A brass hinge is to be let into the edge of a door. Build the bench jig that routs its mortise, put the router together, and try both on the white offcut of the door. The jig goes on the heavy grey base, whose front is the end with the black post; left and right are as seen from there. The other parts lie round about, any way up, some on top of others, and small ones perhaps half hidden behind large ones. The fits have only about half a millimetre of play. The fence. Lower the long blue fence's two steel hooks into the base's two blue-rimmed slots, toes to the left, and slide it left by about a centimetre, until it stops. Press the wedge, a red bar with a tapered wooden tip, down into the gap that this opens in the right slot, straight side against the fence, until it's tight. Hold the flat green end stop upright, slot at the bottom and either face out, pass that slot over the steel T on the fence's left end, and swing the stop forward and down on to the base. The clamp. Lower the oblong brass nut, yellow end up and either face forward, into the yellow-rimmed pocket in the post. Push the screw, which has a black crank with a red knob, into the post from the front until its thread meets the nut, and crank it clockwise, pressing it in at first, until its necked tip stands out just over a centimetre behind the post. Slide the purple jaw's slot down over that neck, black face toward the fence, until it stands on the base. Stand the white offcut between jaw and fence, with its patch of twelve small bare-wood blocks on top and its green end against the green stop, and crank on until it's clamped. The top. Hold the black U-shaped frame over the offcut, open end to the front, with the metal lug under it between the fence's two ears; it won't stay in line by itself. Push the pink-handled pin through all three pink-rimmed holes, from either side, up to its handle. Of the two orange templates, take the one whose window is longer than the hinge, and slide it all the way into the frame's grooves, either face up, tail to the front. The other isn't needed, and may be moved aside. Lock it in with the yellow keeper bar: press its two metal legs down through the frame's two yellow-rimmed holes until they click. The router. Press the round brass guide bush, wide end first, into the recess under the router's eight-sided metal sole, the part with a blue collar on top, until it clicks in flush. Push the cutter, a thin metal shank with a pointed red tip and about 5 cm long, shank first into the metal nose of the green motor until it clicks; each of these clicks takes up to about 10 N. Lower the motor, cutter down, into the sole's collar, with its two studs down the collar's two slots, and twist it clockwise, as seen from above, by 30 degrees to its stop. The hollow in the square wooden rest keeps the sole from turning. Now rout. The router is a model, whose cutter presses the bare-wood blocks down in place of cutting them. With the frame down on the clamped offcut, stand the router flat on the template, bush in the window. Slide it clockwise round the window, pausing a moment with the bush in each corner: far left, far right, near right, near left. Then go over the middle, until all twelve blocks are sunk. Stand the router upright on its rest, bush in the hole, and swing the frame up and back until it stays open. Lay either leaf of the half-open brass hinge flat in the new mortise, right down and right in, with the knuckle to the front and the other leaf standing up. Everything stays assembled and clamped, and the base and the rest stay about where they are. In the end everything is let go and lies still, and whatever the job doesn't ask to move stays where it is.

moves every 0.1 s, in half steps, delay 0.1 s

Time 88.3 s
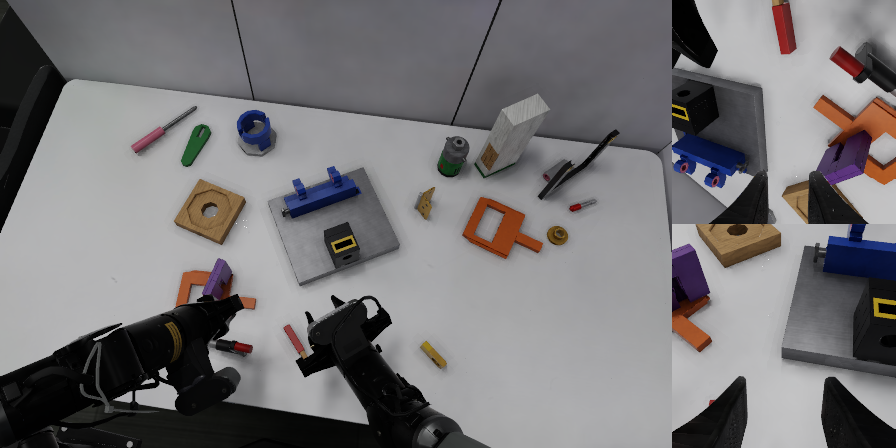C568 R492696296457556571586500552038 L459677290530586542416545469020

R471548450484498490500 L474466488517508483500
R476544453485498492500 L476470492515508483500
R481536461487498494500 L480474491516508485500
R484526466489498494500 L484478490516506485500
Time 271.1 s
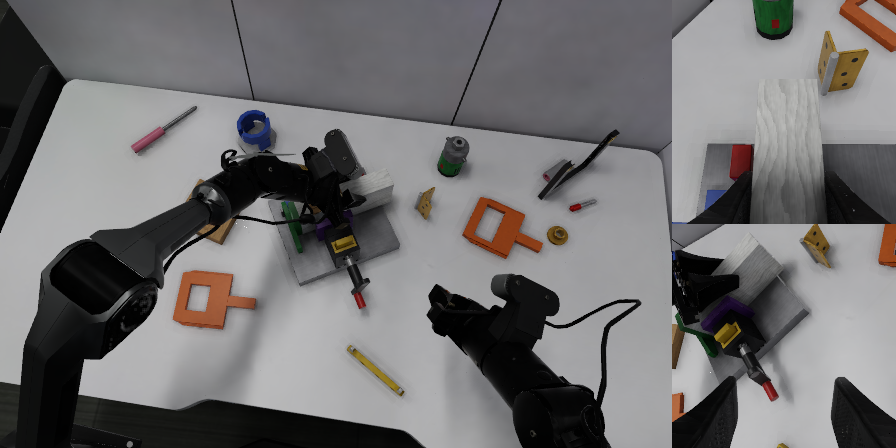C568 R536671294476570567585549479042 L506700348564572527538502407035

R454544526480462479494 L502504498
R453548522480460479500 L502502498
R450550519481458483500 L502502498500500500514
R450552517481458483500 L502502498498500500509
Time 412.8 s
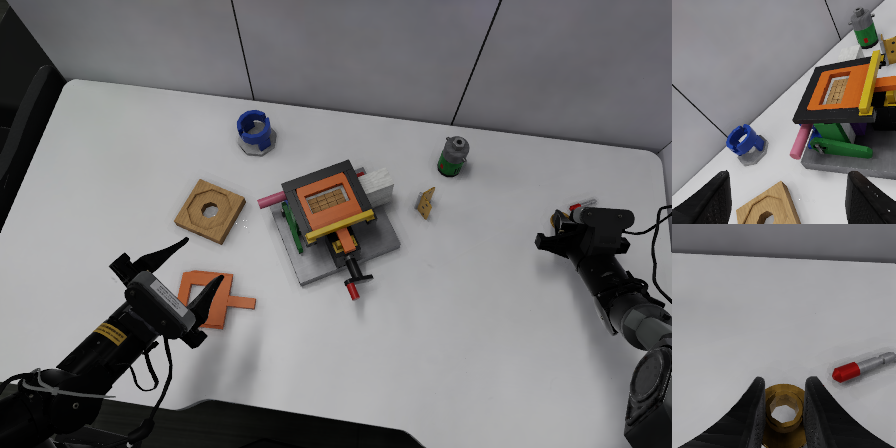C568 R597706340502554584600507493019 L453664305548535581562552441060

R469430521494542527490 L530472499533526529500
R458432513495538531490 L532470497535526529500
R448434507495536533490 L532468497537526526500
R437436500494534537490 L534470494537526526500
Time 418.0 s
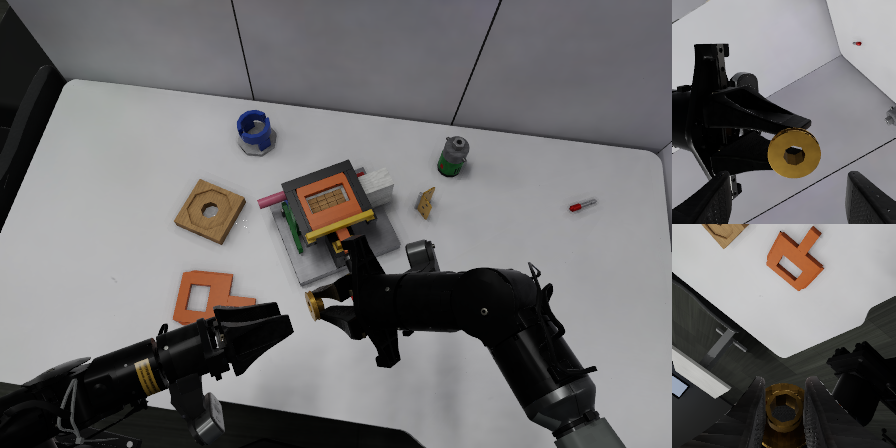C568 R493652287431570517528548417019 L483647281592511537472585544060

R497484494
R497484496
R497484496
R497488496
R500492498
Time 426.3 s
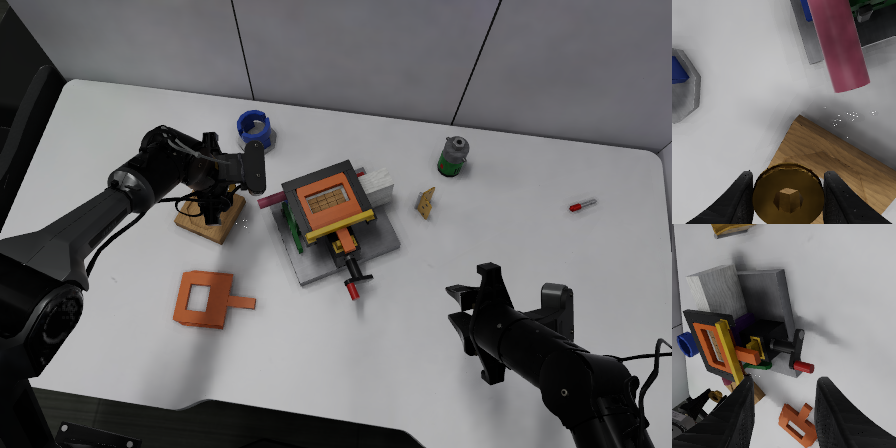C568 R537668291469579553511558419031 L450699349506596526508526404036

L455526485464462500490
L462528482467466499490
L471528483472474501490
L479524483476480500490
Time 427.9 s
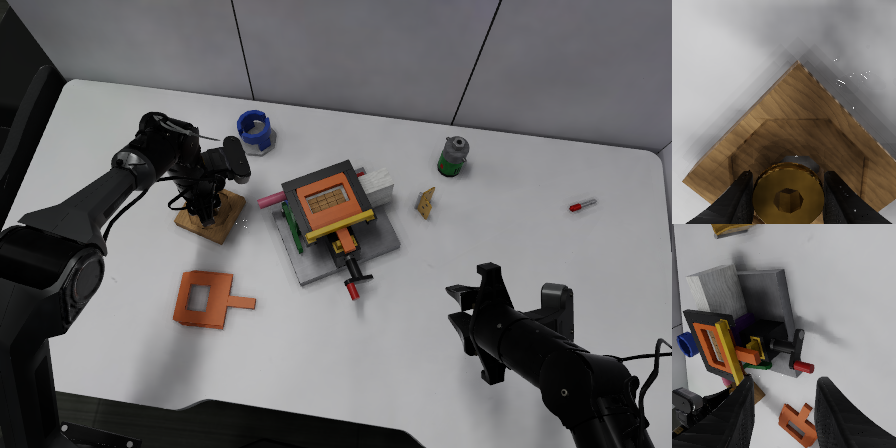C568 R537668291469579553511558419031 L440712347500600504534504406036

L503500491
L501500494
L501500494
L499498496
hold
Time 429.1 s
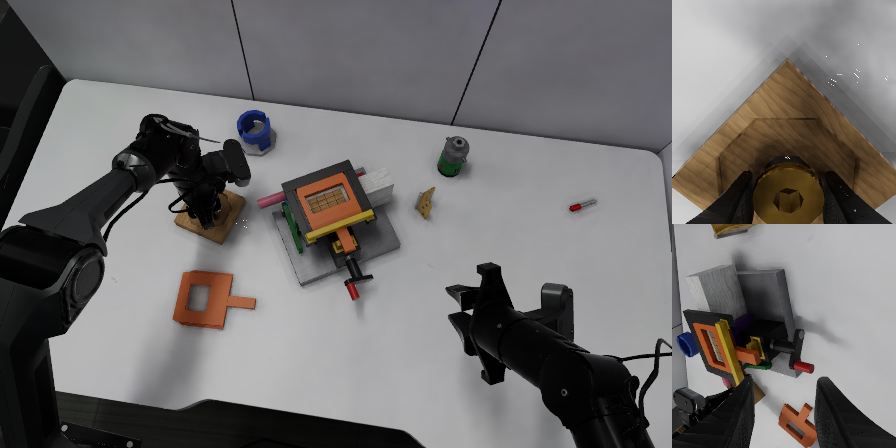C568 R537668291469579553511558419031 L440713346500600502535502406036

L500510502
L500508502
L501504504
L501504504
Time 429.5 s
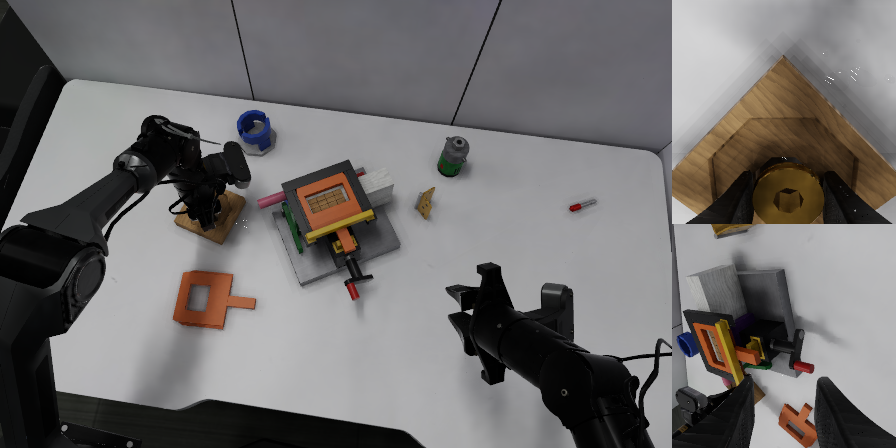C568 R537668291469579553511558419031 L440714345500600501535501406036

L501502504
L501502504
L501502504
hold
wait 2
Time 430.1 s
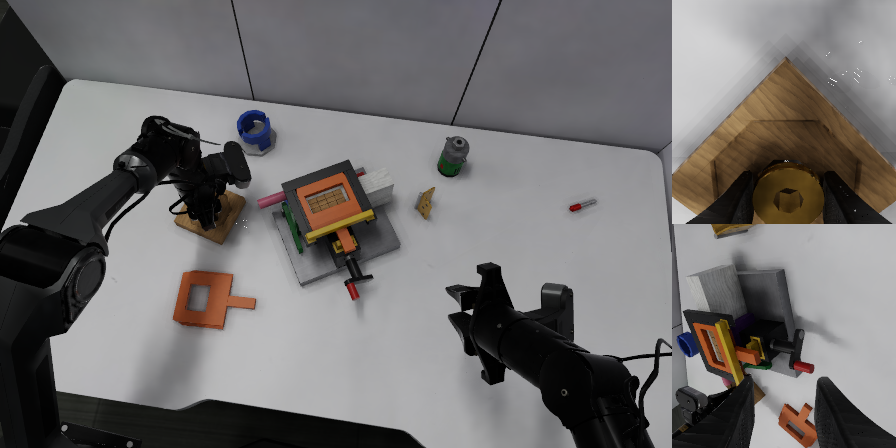C568 R537668291469579553511558419031 L440715346500600502535502406036

hold
L500500502
L502502502
hold
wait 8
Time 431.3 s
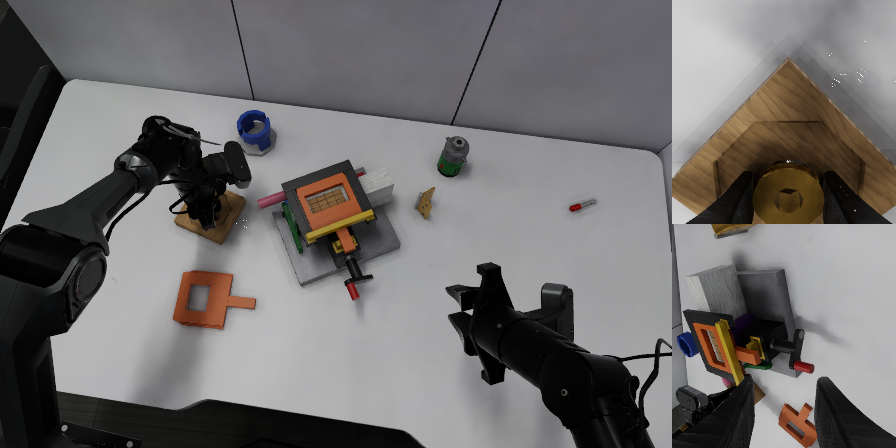C568 R537668291469579553511558419031 L440715346500600502534502406036

hold
L502498500
L500496498
L502496498
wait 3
L502496498498500500514
L502496500498500500510
L500496500500500500508
L498500498
L497502496
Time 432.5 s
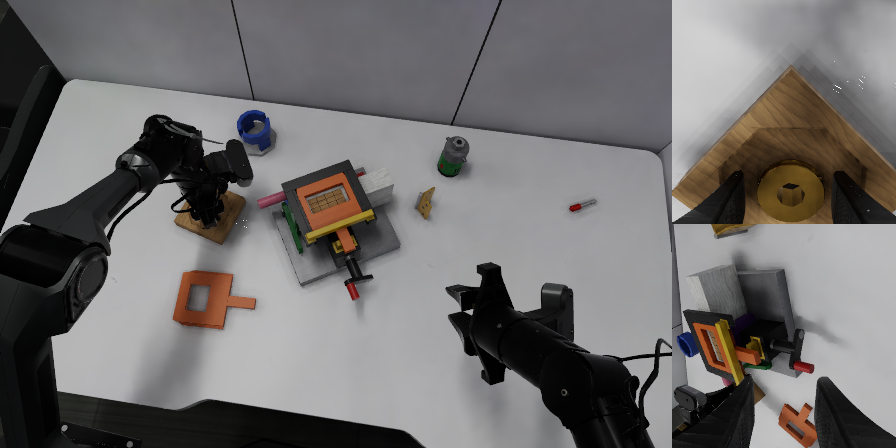C568 R537668291469579553511558419031 L440714347500600503534503406045

L497502496
L497500496
L497500496
L498484498
L498468498
L498456500
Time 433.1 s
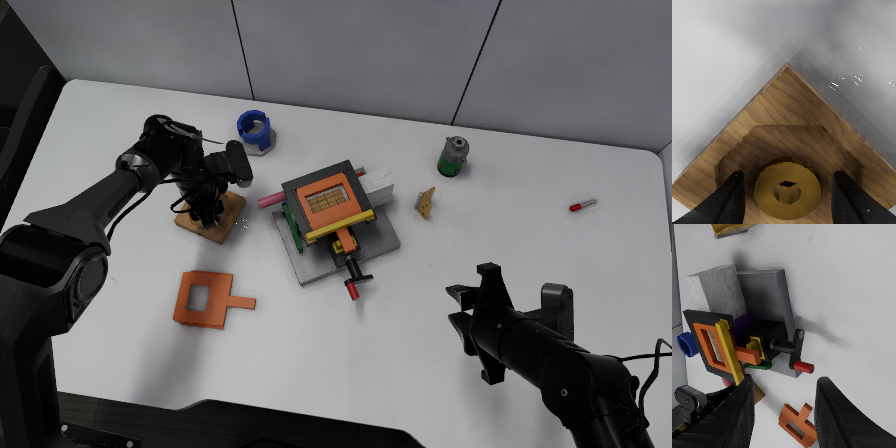C568 R537668291469579553511558419031 L440714346499600501534501406045

L501444506
L501440508
L501440508
L501456506
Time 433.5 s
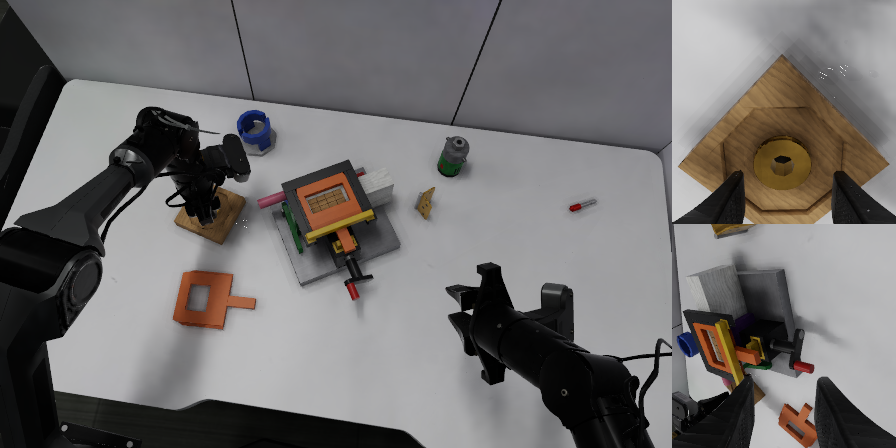C568 R537668291469579553511558419031 L440708345499600500534501406045

L501470506
L501482506
L501486506
L501486508
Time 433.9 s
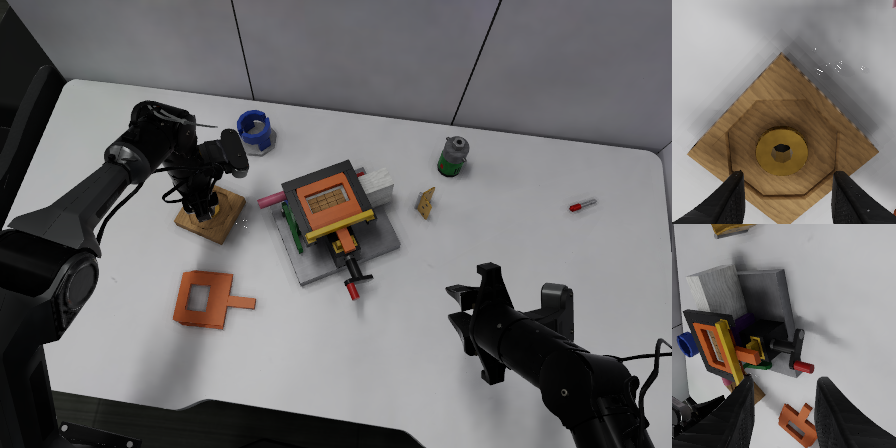C568 R537668291469579553511558419031 L440705345499600500534501406045

L501486508
L501488508
L501492504
L500496502
hold
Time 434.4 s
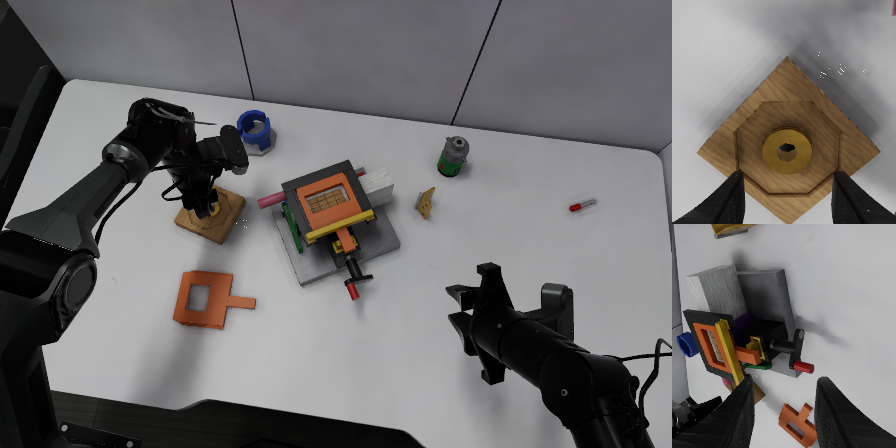C568 R537668291469579553511558419031 L440703346500600502534502406045

hold
hold
L517502519505498483540
L535504539509496468540
L544502557515492457530
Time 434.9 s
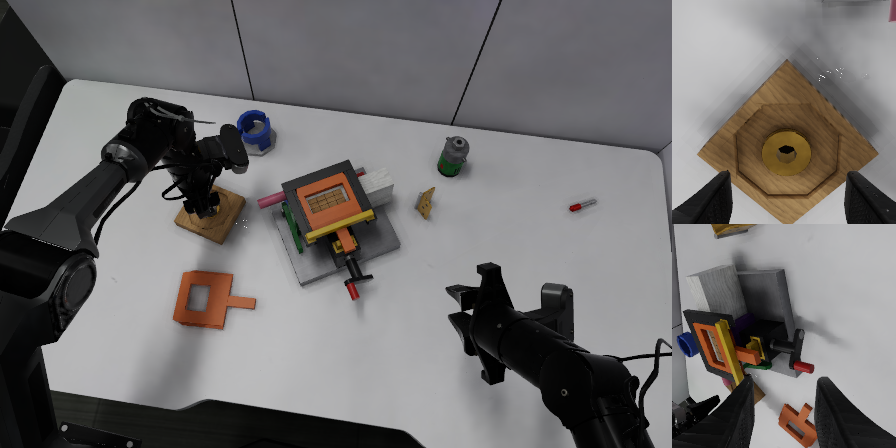C568 R537668291469579553511558419031 L441703347503600502535501406069

L546502571520490452511
L541502576523488454500
L536496581525486455500
L528492584525482457500
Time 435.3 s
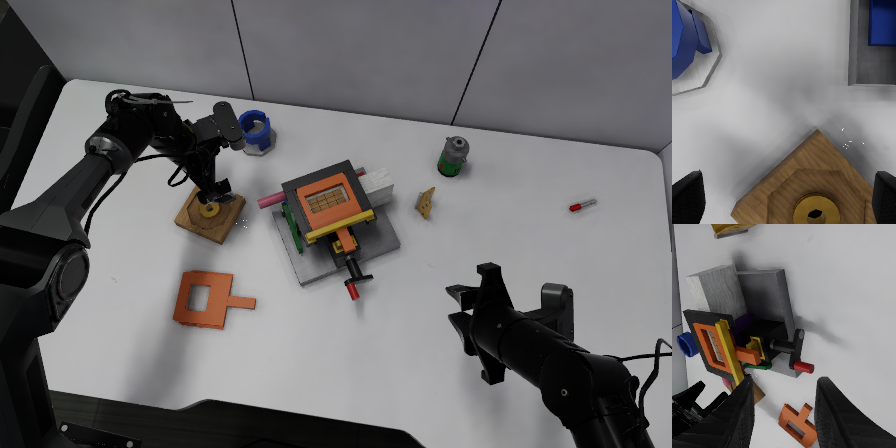C568 R537668291469579553511558419031 L448701357527595513540501408089

L522490583526482459500
L512496561520486472500
L511506555516484473500
L512514549514484473500
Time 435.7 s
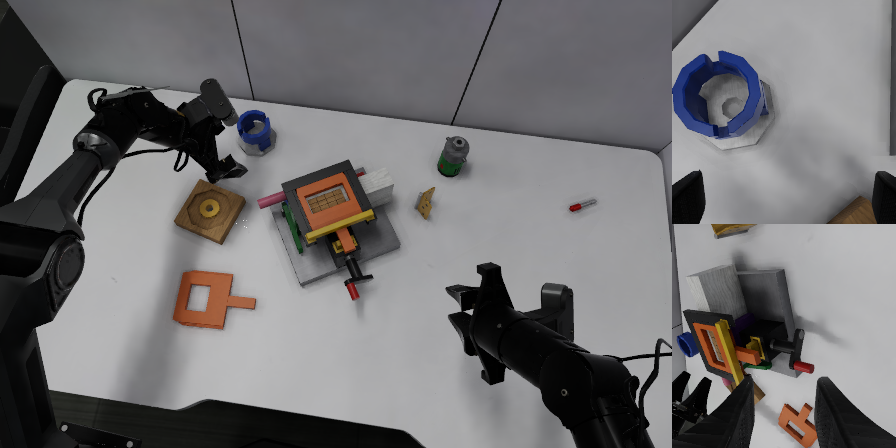C568 R537668291469579553511558419031 L451699368544586527548503412089

L510520547514484475500
L501522542511484480500
L495524533508484485500
L492524526506484487500
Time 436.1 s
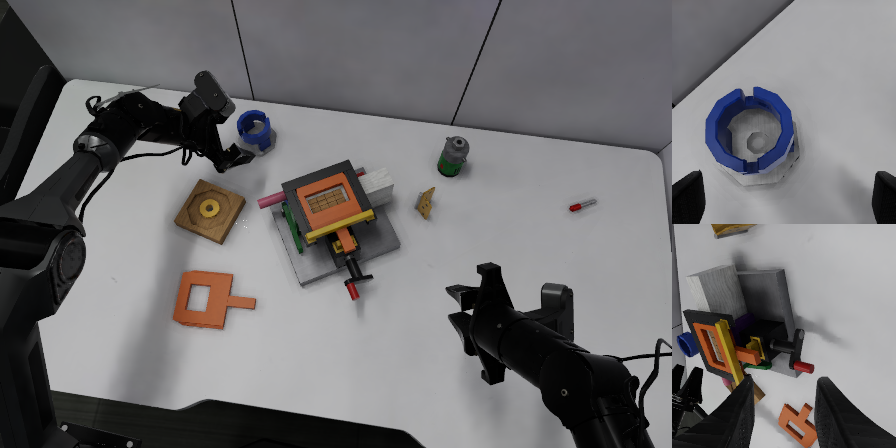C568 R537668291469579553511558419031 L454700375552577537555503416089

L492524524505486491500
L491524522505488491500
L491524522503488491500
L489522520503488491500
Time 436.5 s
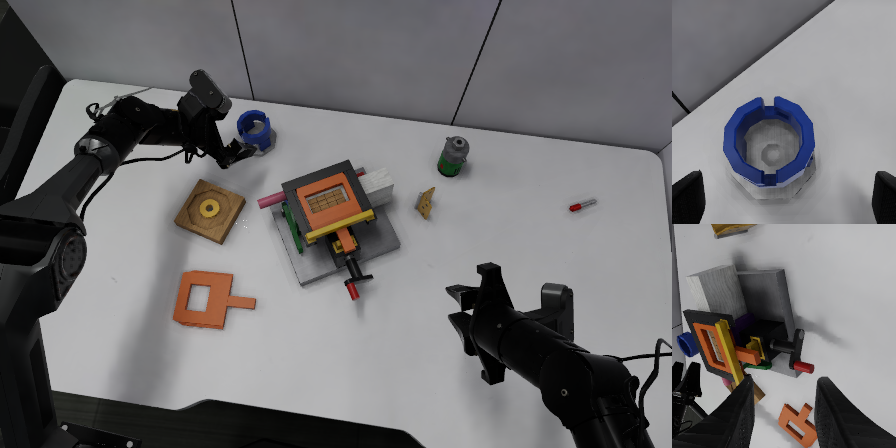C568 R537668291469579553511558419031 L453701378554572542560502420089

L488522514501490496500
L489520510500492498500
L493520505500494500500
L492520503
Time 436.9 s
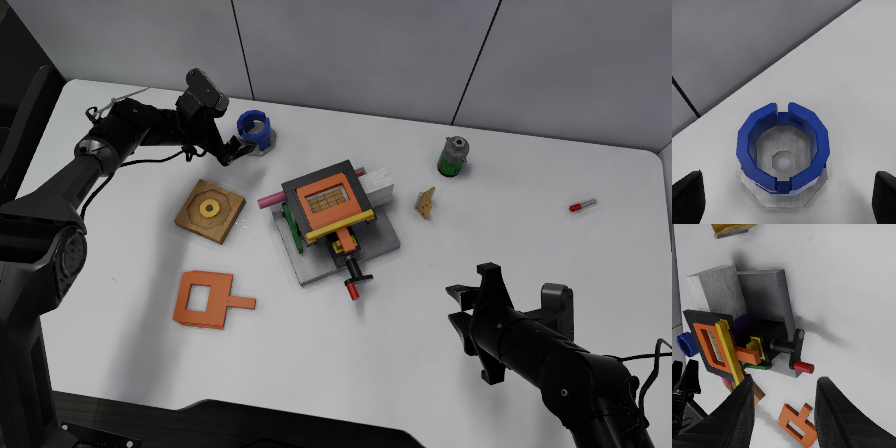C568 R537668291469579553511558419031 L453701380555570545562502422089

L492520501
L494518501
L494516501
L496510501
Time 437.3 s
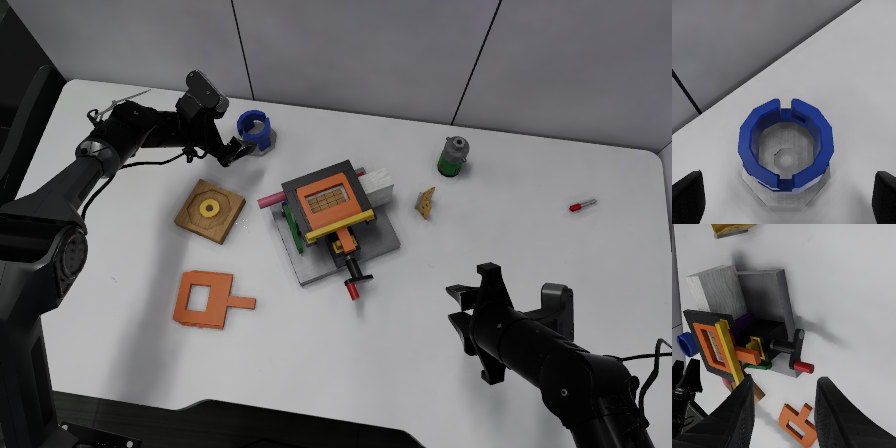C568 R537668291469579553511558419031 L452703380554570546563502422089

L496506501
hold
hold
hold
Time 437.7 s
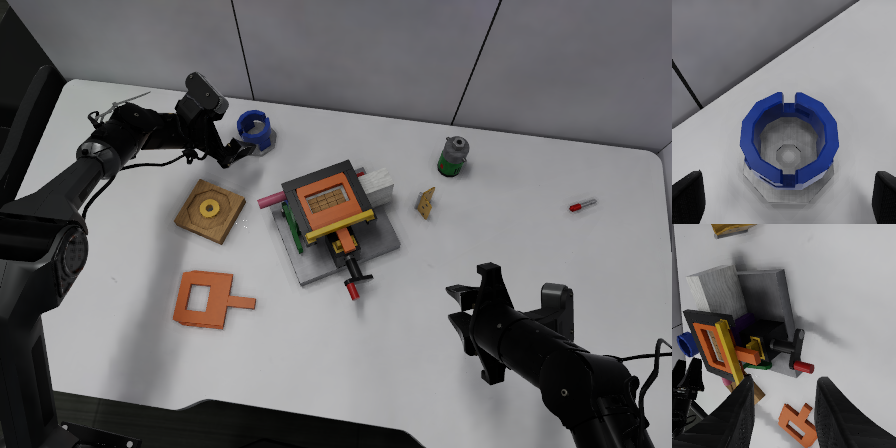C568 R537668291469579553511558419031 L452704380554570546564502423089

hold
L512510508
L523522514
L530530521
L534528523
L529516515
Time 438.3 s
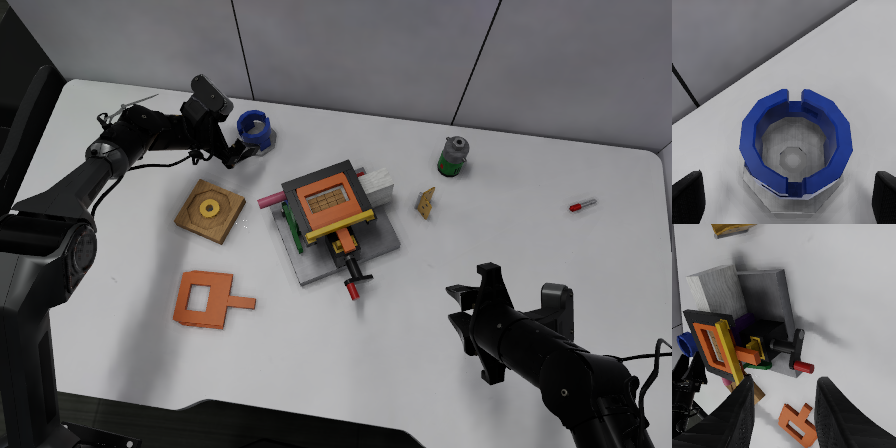C568 R537668291469579553511558419031 L454708382554571546564501423089

L523510514
L519508515
L518508513
L518508511
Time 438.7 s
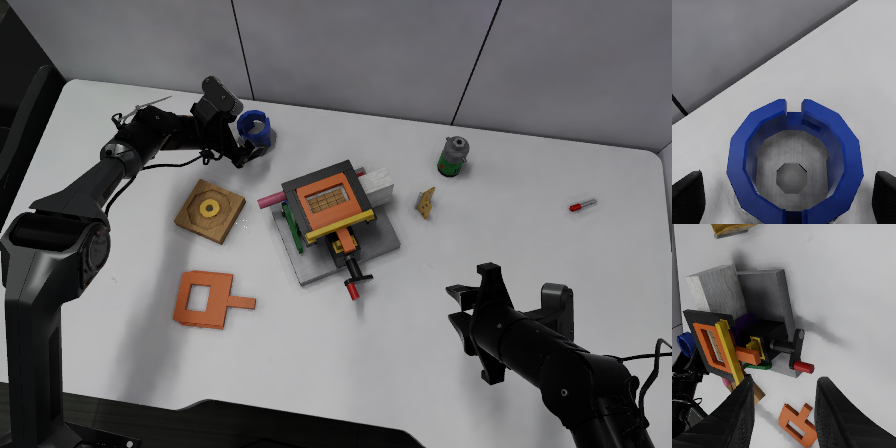C568 R537668291469579553511558419031 L456712384554570546564501423089

L518504509
L518502509
L516502510
L515502508
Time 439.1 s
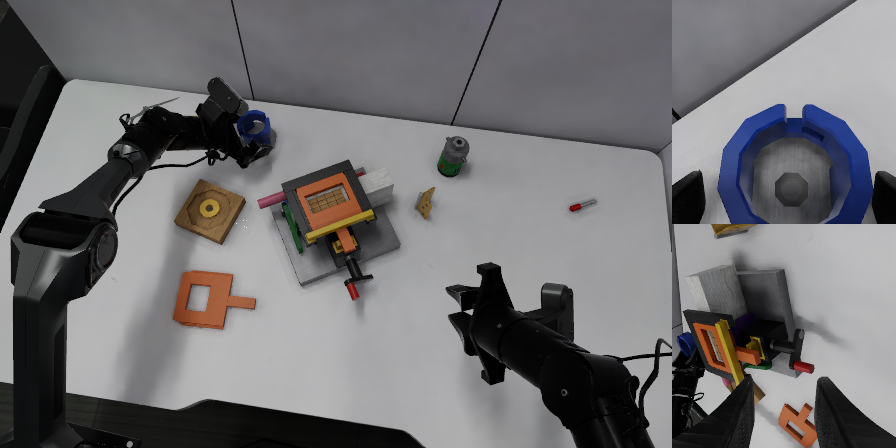C568 R537668291469579553511558419031 L458714386554571546564501423089

L513500506
L511498506
L511494504
L509492503
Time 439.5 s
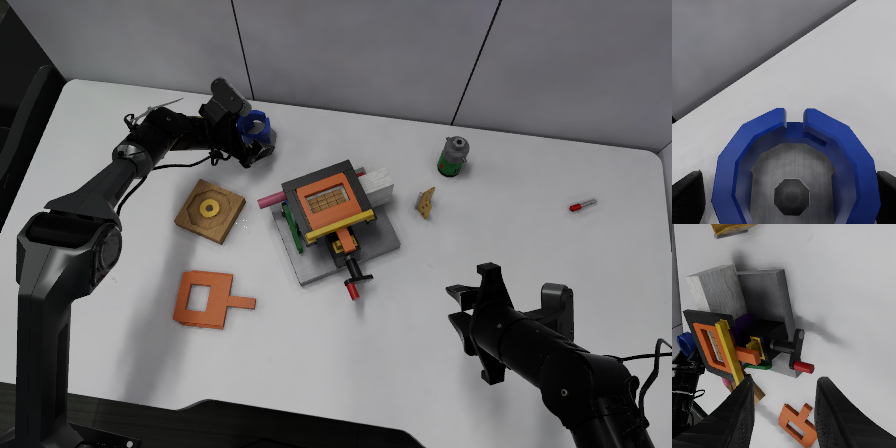C568 R537668291469579553511558419031 L459715386554571546564501423089

L509494503
L509492503
L509494503
L504496501
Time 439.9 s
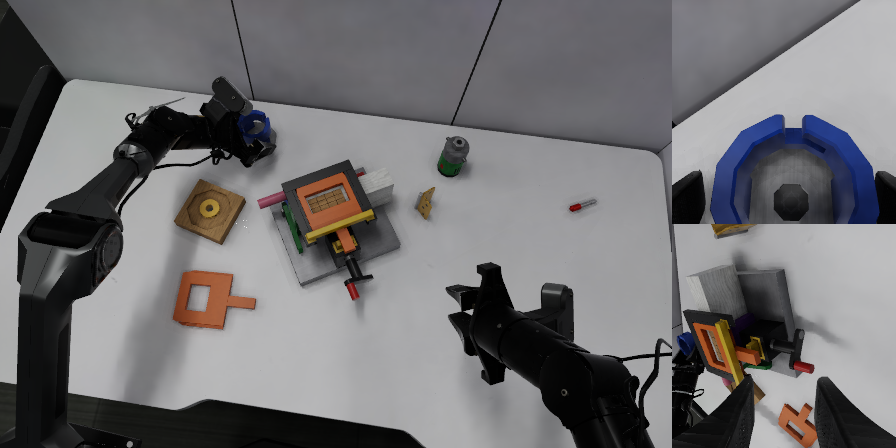C568 R537668291469579553511558419031 L460714387554570546564502423089

hold
hold
hold
L500500500500502500460
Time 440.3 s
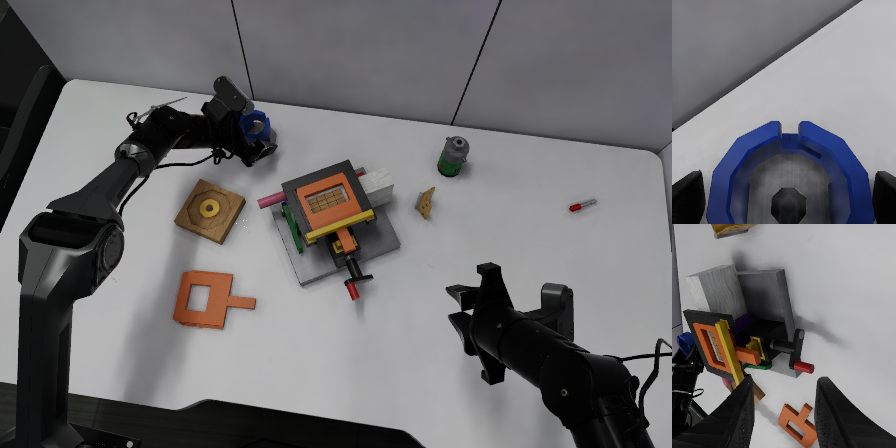C568 R537668291469579553511558419031 L460714387554570546564502423089

L500500500500502500460
L500500500500502500460
L500502498500500498460
L500502498500500498460
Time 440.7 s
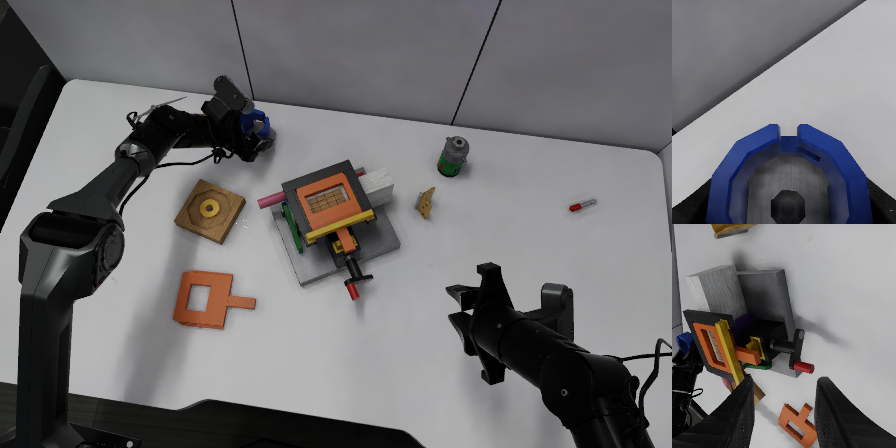C568 R537668291469579553511558419031 L460714387554570547564502423062

L500502498498502500460
hold
hold
hold
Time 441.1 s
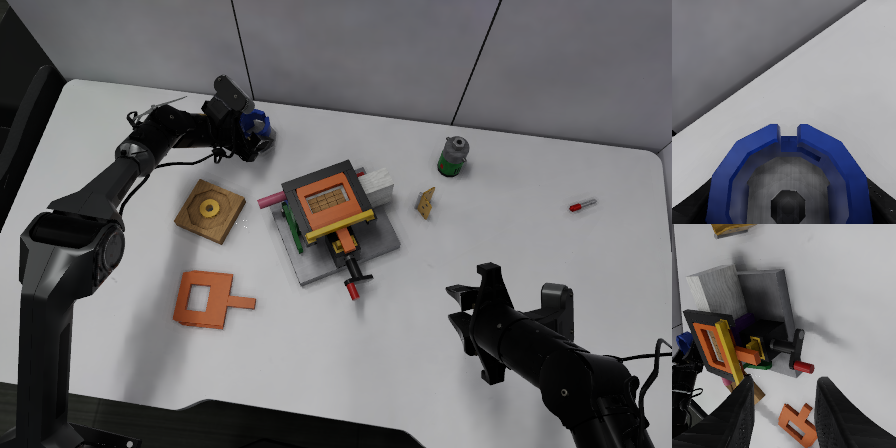C568 R537668291469579553511558419031 L460714387554570547564502423062

hold
L500478498
L498454498500498502490
L485446484498488512490
L473438472495478521490
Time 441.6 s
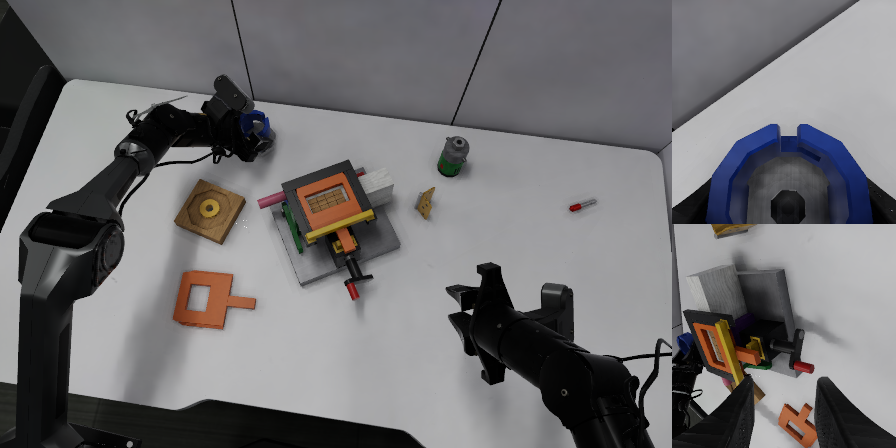C568 R537668291469579553511558419031 L459713386553572545564501423062

L463430464500470526490
L459424462507466529490
L451424464516462526490
L443426465522460521490
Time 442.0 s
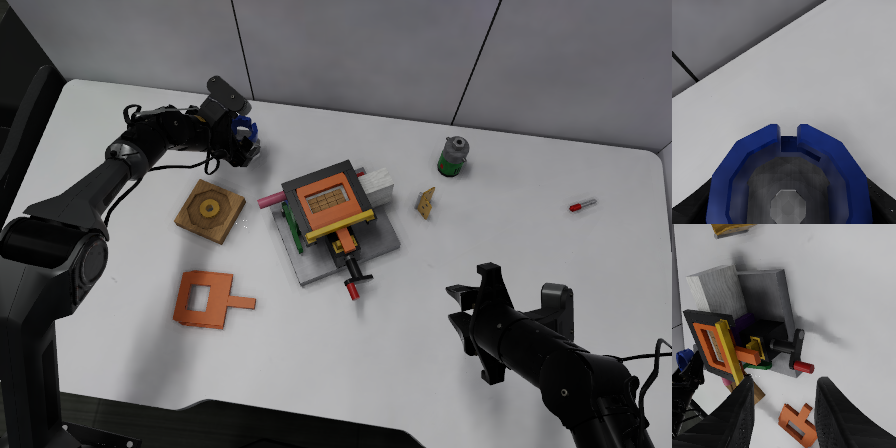C568 R537668291469579553511558419031 L453706377534581547573509432062

L459438483522472512490
L455454483523474502490
L446464479526472496490
L457468483521476494490
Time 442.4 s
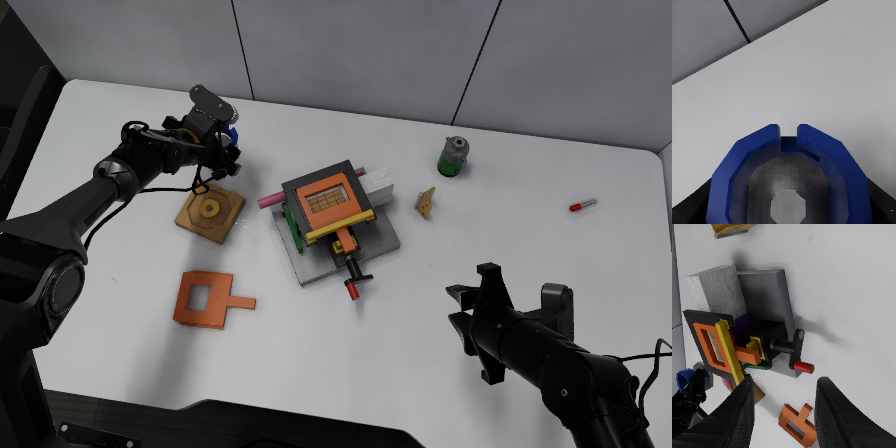C568 R537668291469579553511558419031 L445701371517581557582520446062

L467470471522480486490
L473468458523484480490
L486472442520488472490
L499476435515492469490
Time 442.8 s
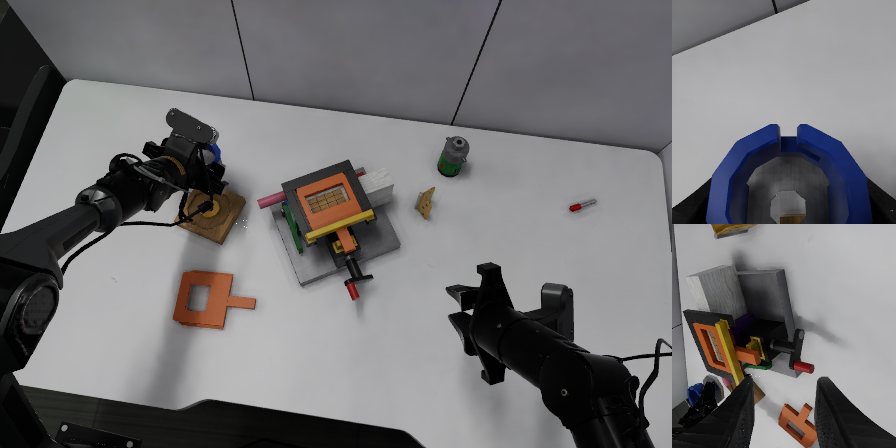C568 R537668291469579553511558419031 L439701362514577563589518457062

L510476439511498470490
L514472465510502476490
L518480475509504478490
L519488479507504481490
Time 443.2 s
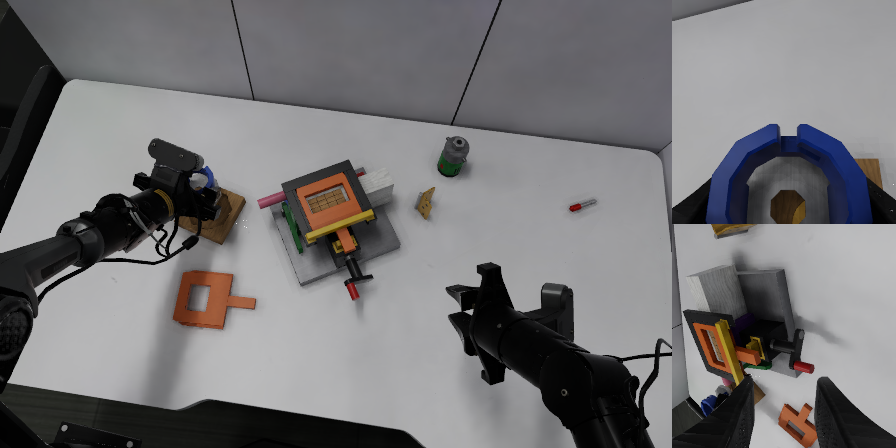C568 R537668291469579553511558419031 L438702352520574565592509461062

L516494477505504483490
L515492481506502485490
L511490494508502488490
L511490502509502492490
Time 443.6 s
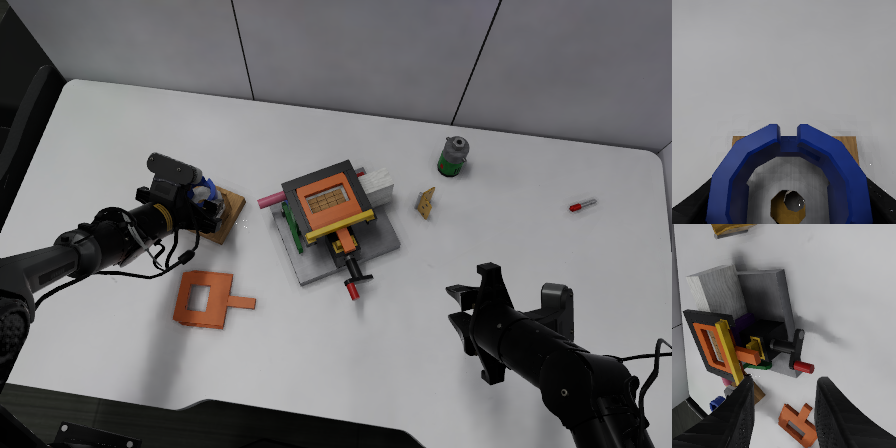C568 R537668291469579553511558419031 L439705347525573563592503460062

L508492509509502492490
L507498507507502495490
L507504505507502495490
L505506505505502495490
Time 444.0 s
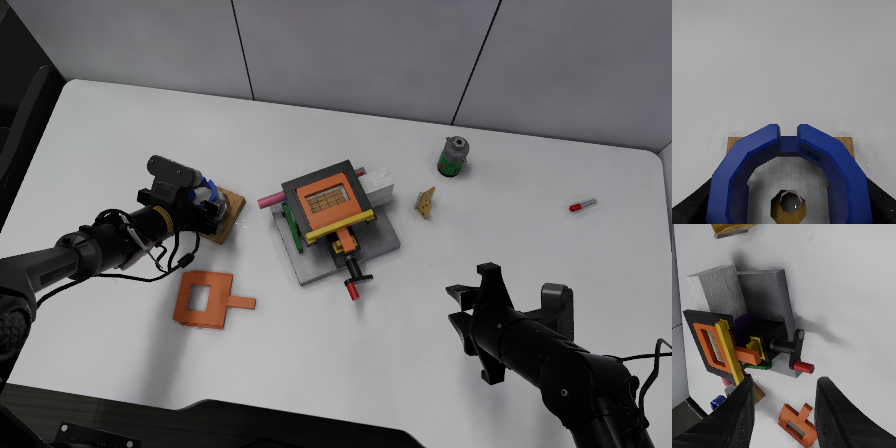C568 R537668291469579553511558419031 L440706347526572564592502460062

L505502505507500495490
L505494507507500495490
L505490507507500495490
L507488507505502495490
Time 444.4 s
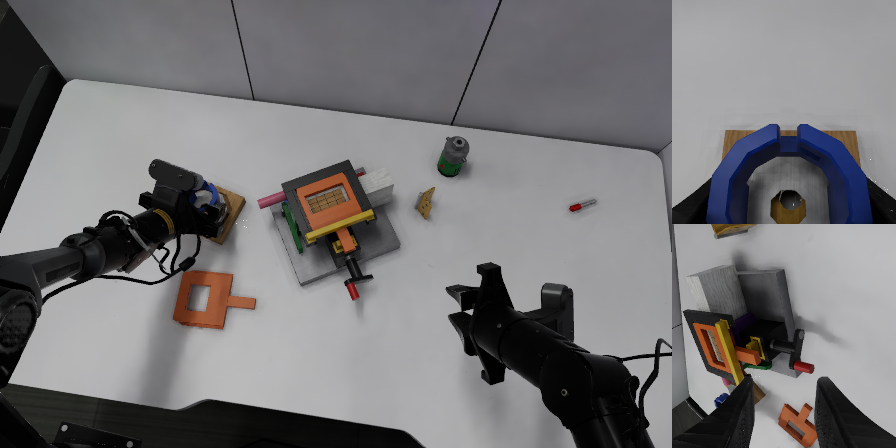C568 R537668291469579553511558419031 L440708347526572564592502460062

L507488507505502495490
L507488507505502495490
L505488505506500497490
L503492504
